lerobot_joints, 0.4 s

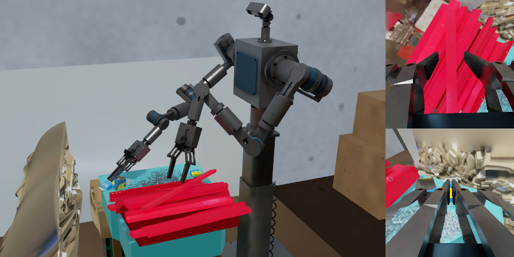R joints 146 -99 -131 -34 13 30 19, 746 0 42, 79 29 -54, 34 -94 0, 4. L joints -118 -98 123 -107 18 121 -53, 548 342 169, 38 23 -90, 51 -86 0, 58. Camera 982 1739 908, -32 -88 -34, -94 34 0
{"right_j1.pos": 146.4, "right_j2.pos": -98.9, "right_j3.pos": -130.6, "right_j4.pos": -34.2, "right_j5.pos": 12.9, "right_j6.pos": 30.1, "right_j7.pos": 18.9, "right_grip.pos": 4, "left_j1.pos": -117.8, "left_j2.pos": -98.3, "left_j3.pos": 123.0, "left_j4.pos": -106.6, "left_j5.pos": 18.1, "left_j6.pos": 121.5, "left_j7.pos": -53.4, "left_grip.pos": 63}

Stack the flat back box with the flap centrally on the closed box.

{"right_j1.pos": 146.0, "right_j2.pos": -98.8, "right_j3.pos": -130.9, "right_j4.pos": -33.5, "right_j5.pos": 13.2, "right_j6.pos": 28.7, "right_j7.pos": 18.8, "right_grip.pos": 5, "left_j1.pos": -117.8, "left_j2.pos": -98.3, "left_j3.pos": 123.0, "left_j4.pos": -106.6, "left_j5.pos": 18.1, "left_j6.pos": 121.5, "left_j7.pos": -53.4, "left_grip.pos": 64}
